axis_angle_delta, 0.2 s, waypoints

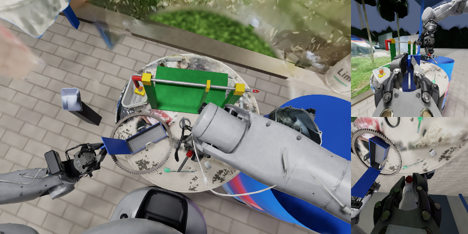R 323 -32 165, -9 14 -99, -21 -97 -12, 19. L 250 233 182, 61 -62 49, -71 -70 0, 6. Camera 233 -4 805, 27 8 -96, 28 -96 0

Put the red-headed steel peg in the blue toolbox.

right position: -0.6 3.2 0.3; rotation: -0.17 0.28 -0.95 5.4; gripper: 0.0
left position: 0.0 0.0 0.0; gripper: 0.0
